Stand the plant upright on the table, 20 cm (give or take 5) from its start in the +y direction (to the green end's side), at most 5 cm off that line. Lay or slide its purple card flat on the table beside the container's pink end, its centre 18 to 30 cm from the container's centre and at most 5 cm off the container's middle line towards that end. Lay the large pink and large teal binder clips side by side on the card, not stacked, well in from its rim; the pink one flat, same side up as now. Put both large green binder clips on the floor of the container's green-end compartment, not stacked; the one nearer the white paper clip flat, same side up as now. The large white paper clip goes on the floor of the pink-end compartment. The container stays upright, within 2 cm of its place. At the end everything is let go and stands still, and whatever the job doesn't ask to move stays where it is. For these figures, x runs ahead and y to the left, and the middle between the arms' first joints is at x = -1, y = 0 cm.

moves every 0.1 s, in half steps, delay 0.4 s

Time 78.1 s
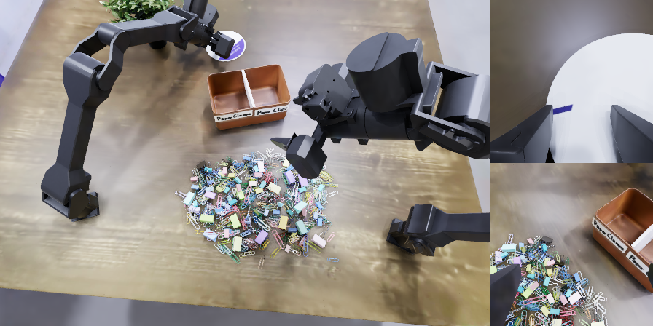C568 R515599311433565534547502588086 L473663427528571564587509452038

L534504492503510497500
L532504493504510498500
L532502493504510498500
L534502492504510498500
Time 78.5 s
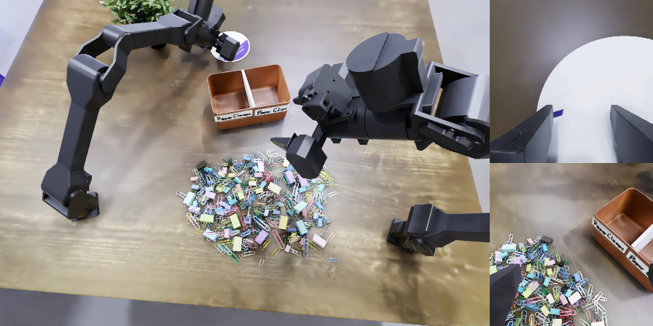C568 R515599311433565534547502588086 L478663426533569564584509446038

L532504493501510497500
L531504491501510497500
L523502492502508499500
L524502494504506498500
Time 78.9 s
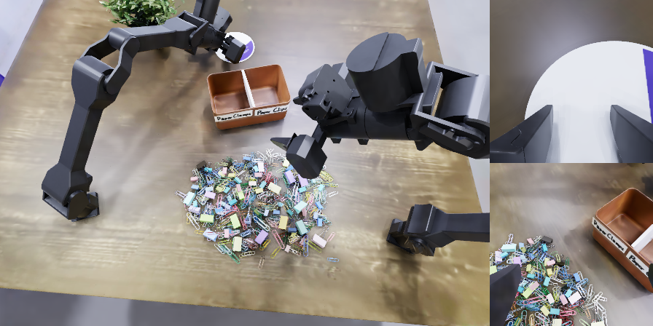C568 R515599311433565534547502588086 L484663425539567564581509442038

L527502493504508498500
L531504491501510497500
L531504491501510497500
L533504490503510497500
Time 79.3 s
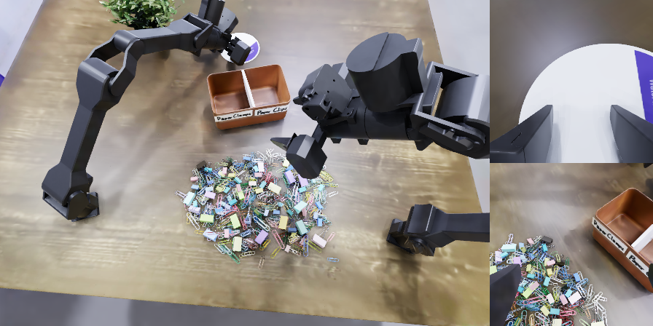C568 R515599311433565534547502588086 L489663424543565563577509437038

L532504493504510498500
L534504492504510498500
L524502494502506499500
L521504493501506497500
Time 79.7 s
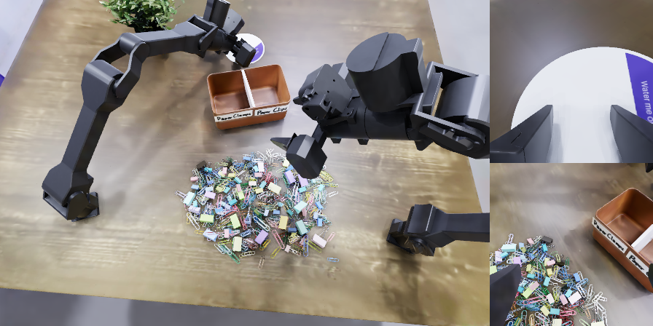C568 R515599311433565534547502588086 L495663423548563561574509433038

L525502493501508497500
L531504491503510497500
L533504490503510497500
L532502493503510497500
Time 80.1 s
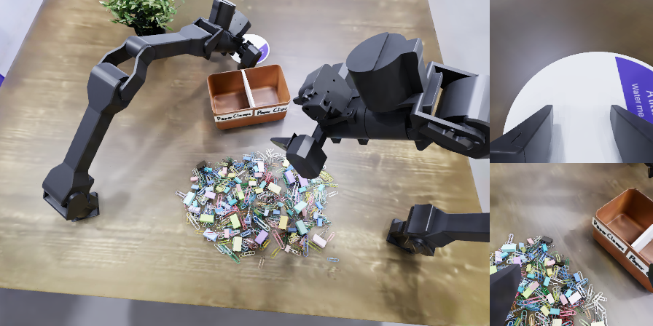C568 R515599311433565534547502588086 L500663422552560560570509430038

L531504491503510497500
L531502491503508497500
L521504493
L524500494504506498500
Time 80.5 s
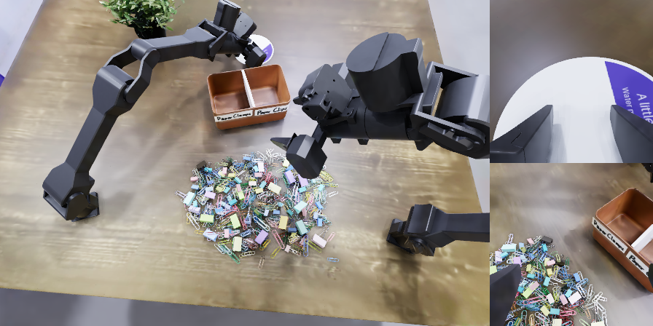C568 R515599311433565534547502588086 L505663421558558558566509426038

L525502493503508497500
L531504491504510494500
L531504491504510494500
L527504493505510496500
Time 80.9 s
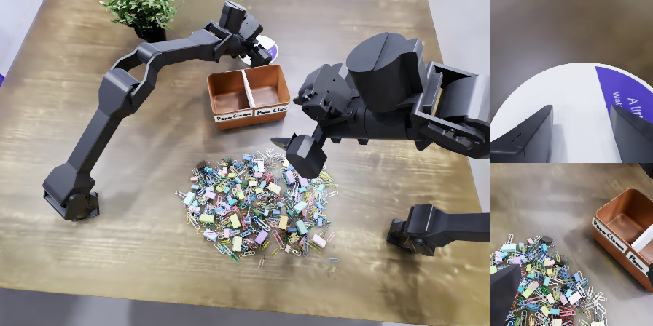C568 R515599311433565534547502588086 L511663420561555556563509423038

L515482494
L502464495
L472442495494494502500
L445424493493488503500
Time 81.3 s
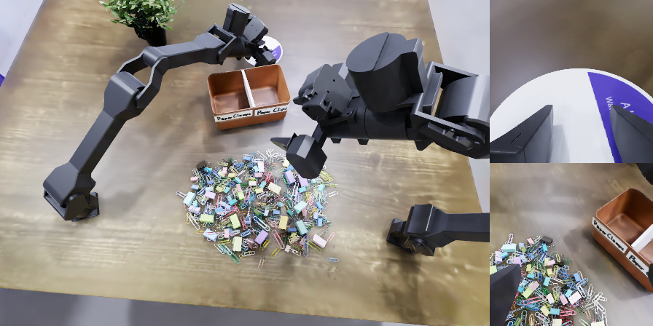C568 R515599311433565534547502588086 L516663419567551554559509419038

L427420488489486505500
L424422481487486506500
L427428462486488508500
L428430449487490510500
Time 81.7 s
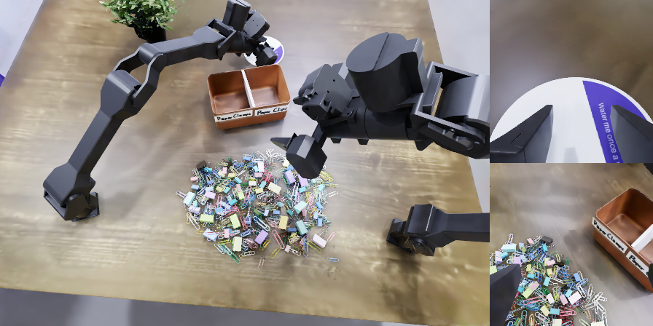C568 R515599311433565534547502588086 L514656417566553553558508419038

L428436440485490511500
L426436440483490512500
L426434440485488511500
L424438441485490511500
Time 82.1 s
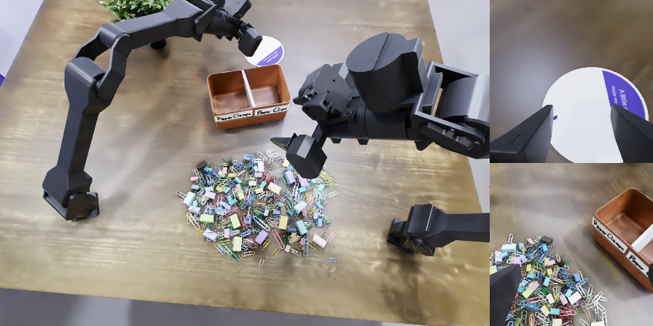C568 R515599311433565534547502588086 L500640412558561554565504424038

L426436440485490511500
L428438440484490513500
L428436440486490513500
L428434440485490511500
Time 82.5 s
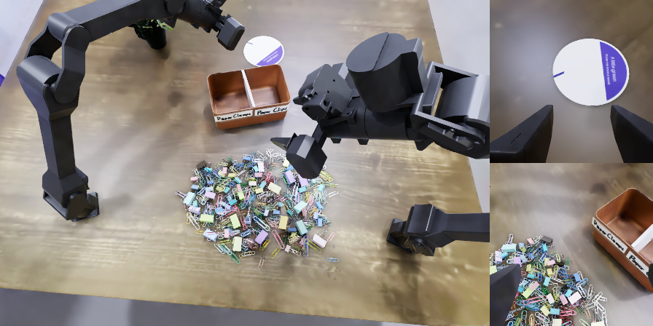C568 R515599311433565534547502588086 L485627401549571550570502429038

L437446451489490509500
L450454461490492507500
L476476480495496504500
L491490493
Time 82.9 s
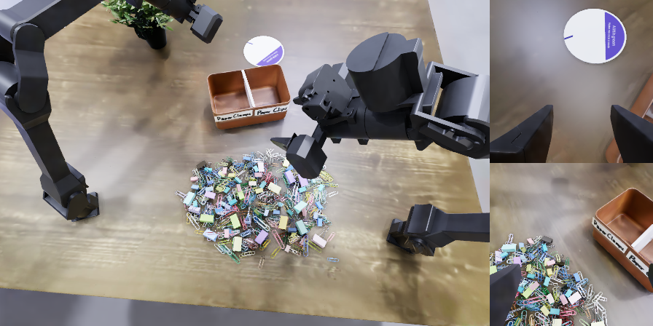C568 R515599311433565534547502588086 L471614389539580545574501433038

hold
hold
hold
hold
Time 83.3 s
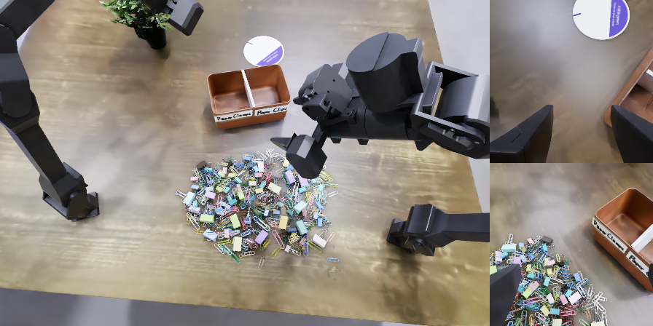C568 R515599311433565534547502588086 L463606383534584542577501437038

R495500504
R486498519501502502500
R473494538502504504500
R458496560502506504500
R447498580503508503500
R442504602504510505500
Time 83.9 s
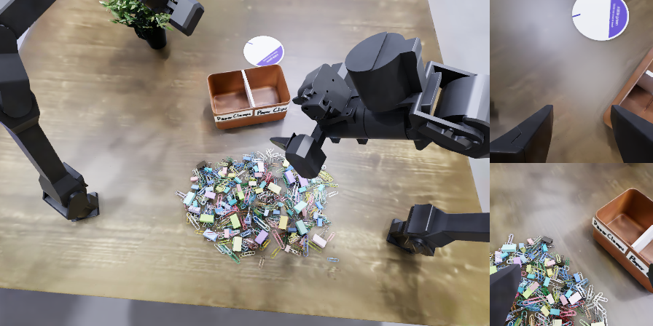C568 R515599312433565534547502588086 L464606383534584542577501437038

R439510620507512506500
R442520638507512506500
R447532654507514506500
R458546669507514506500
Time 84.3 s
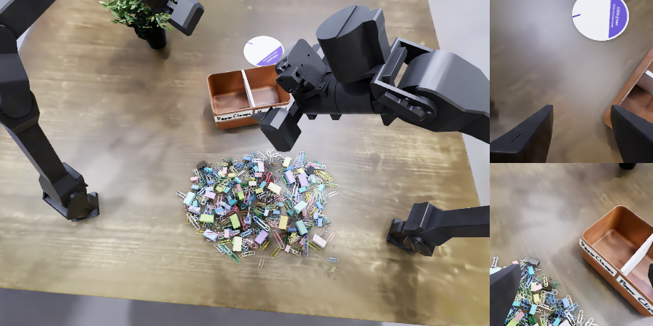C568 R506599325433563539551502586086 L464606383534584542577501437038

R471560678509516505500
R487572682511516504500
R503582678511516504500
R520592672509514505500
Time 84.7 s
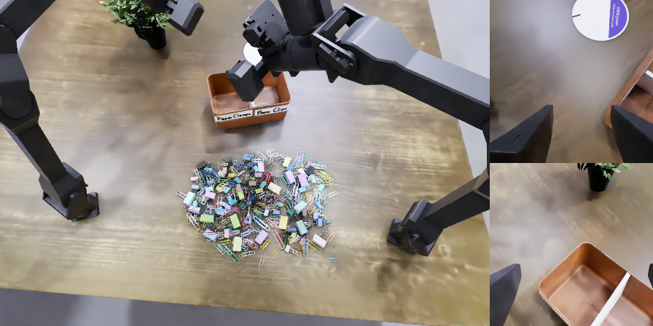C568 R494604354435559547559501581086 L464606383534584542577501437038

R535596661509514505500
R546598646511512504500
R556598628510512502500
R558590608509510500500
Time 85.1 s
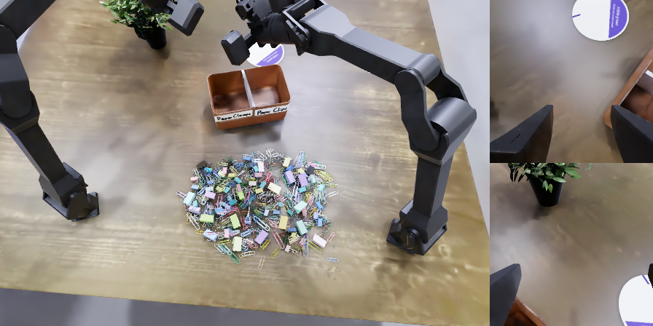C568 R492620390439554558568498574086 L464606383534584542577501437038

R556580589507510501500
R549568568505508502500
R535552546504506500500
R520528526
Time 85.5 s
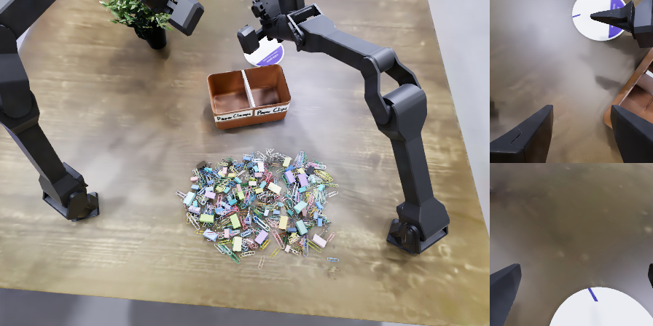C568 R502641418443549566574496567086 L464606383534584542577501437038

R507508510
hold
hold
hold
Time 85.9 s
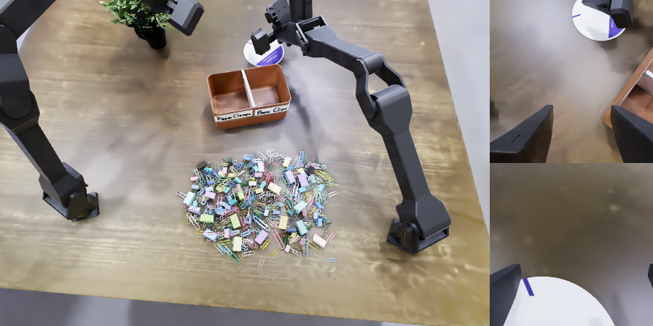C568 R511654430446547570578494563086 L464606383534584542577501437038

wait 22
R500504500
R500508500
R501510502
R498508501
R498506501
R498504501497500499500
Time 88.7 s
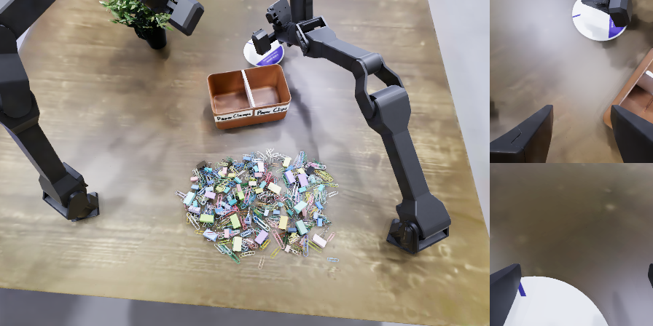C568 R512655432447546571578493563086 L464606383534584542577501437038

R501506502
R500508500
R500510500
R498508501
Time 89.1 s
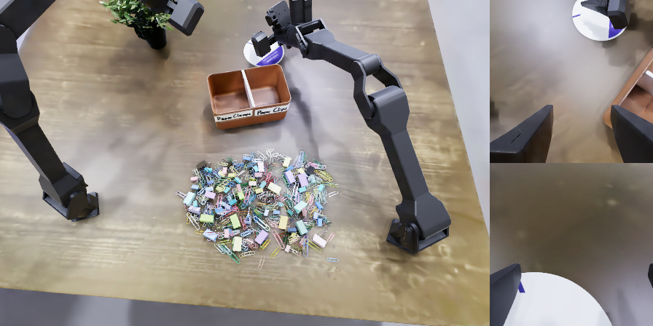C568 R511657432447547571578494563086 L464606383534584542577501437038

R498508501
R497508499499500498500
R498506501
R499506503
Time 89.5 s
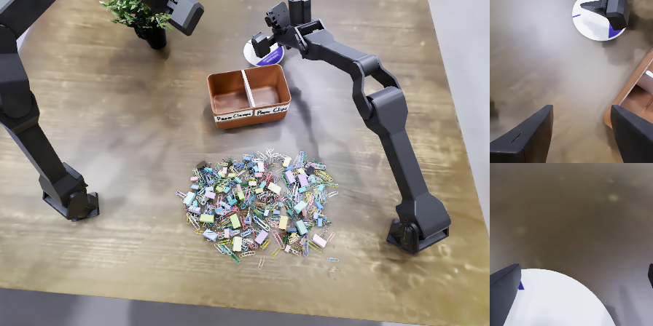C568 R511658432447548570578494563086 L464606383534584542577501437038

R499506503
R500508500
R500508500
R500508500
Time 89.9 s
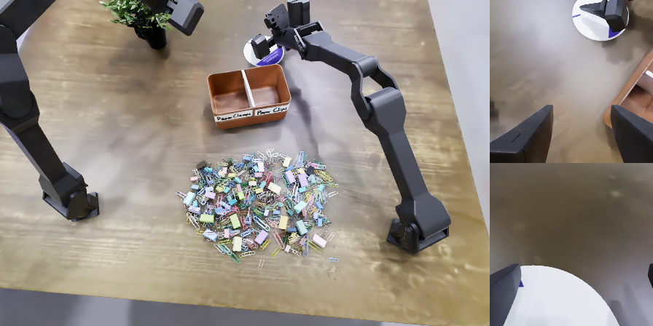C568 R511660432447548570578494563086 L464606383534584542577501437038

R500506500
R500508500
R500508500
R500508500
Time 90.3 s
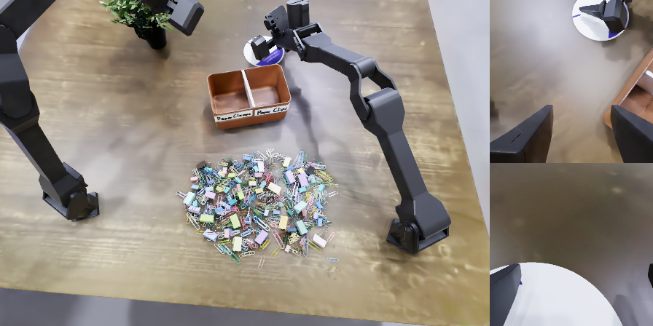C568 R511661432447548570578494563086 L464606383534584542577501437038

R500506500
R500508500
R500510500
R500510500
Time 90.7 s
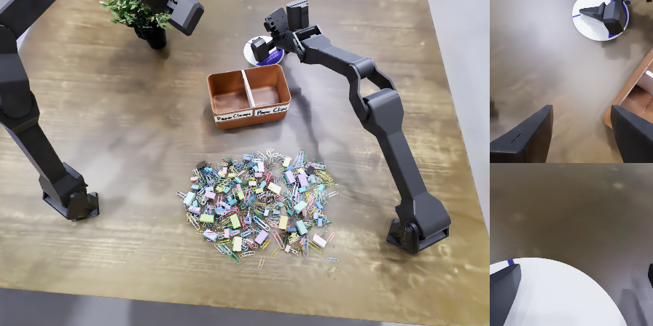C568 R511663432447548570578494563086 L464606383534584542577501437038

R500512500
R500500500
R500500500
hold
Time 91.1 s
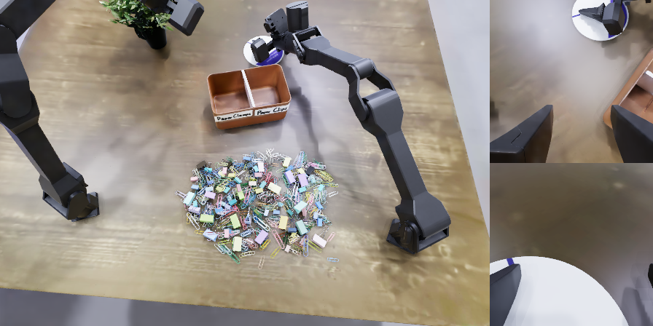C568 R511663432447547570578493563086 L464606383534584542577501437038

hold
hold
R501506497
R501506497
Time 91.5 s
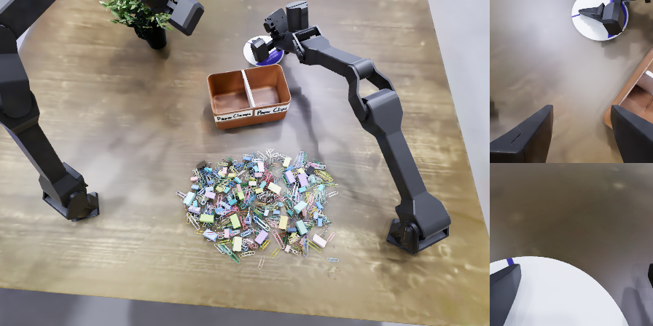C568 R511663432447547570577493563086 L464606383534584542577501437038

R510506489493502494500
R520508480484504489500
R524506479484504487500
R523506482486502489500
R523506482487502490500
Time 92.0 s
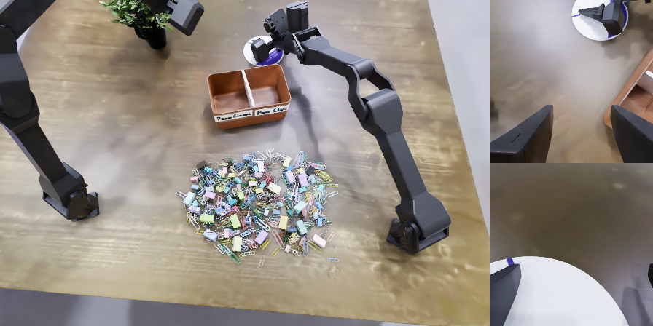C568 R511663432447548570578493563086 L464606383534584542577501437038

R524508479484504489500
R523508477484504489500
R524506479486504489500
R520504485490502491500
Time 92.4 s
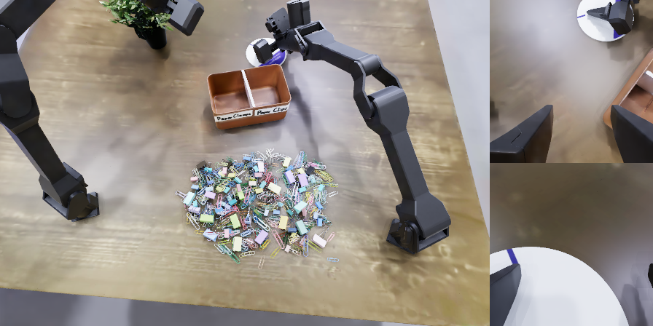C568 R515664428452558566578493562086 L464606383534584542577501437038

R519504483491502493500
R522506480491502495500
R525506478493502494500
R525506478493502494500
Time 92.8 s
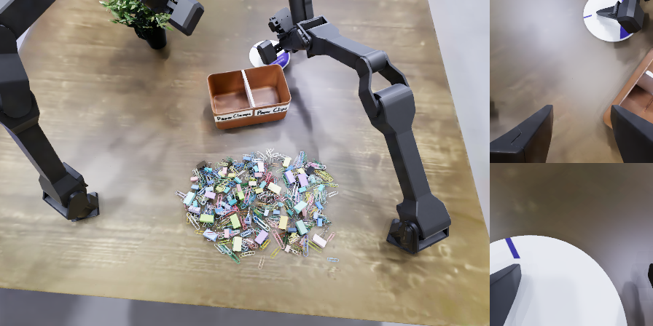C568 R519664425458567562579494561086 L464606383534584542577501437038

R525506478491504493500
R525504478491504495500
R524506479493502494500
R524504481494502496500
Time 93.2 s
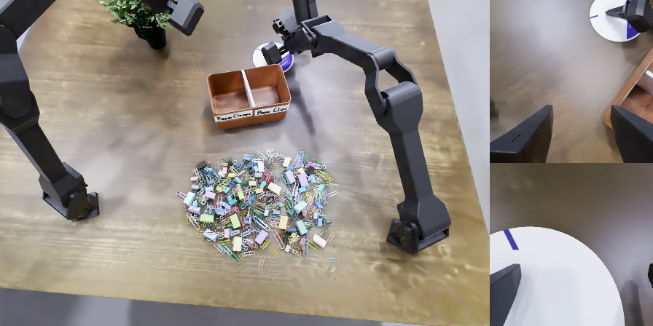C568 R523664421461571559580494560086 L464606383534584542577501437038

R524506479496502495500
R525506478497504497500
R524506479
R524506479497502497500
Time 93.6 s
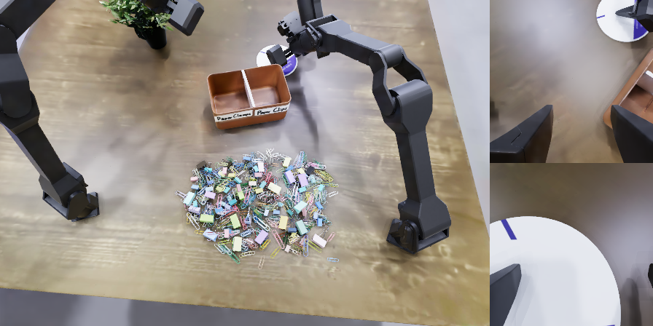C568 R527664417465575556581494559086 L464606383534584542577501437038

R524504479
R525504478497502497500
R519504483
R519506483
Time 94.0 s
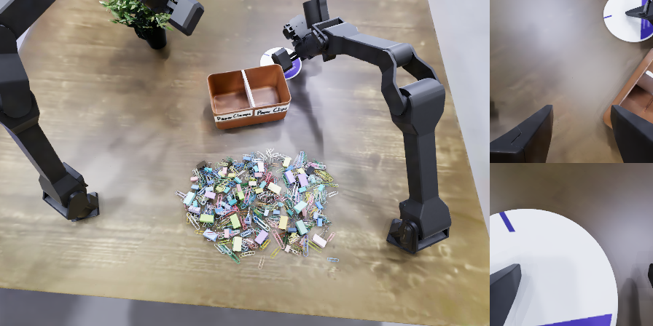C568 R532664414467576556582494557086 L464606383534584542577501437038

R520506480497502499500
R524504479
R525506476497504499500
R525506478
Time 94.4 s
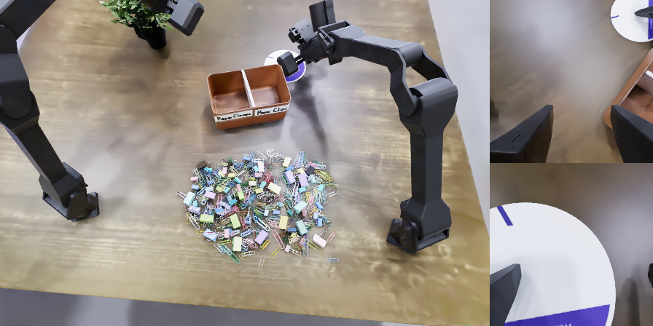C568 R536664410468577555582493557086 L464606383534584542577501437038

R524504479
R525504478500502500500
R519506483
R517504484
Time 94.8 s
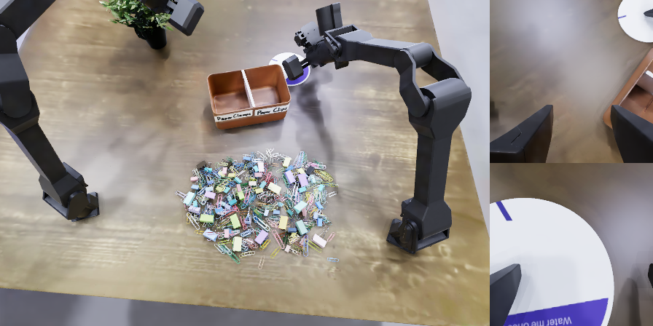C568 R540664406469578555583494555086 L464606383534584542577501437038

R520504480499504498500
R523506477
R525506476
R525506476498502501500
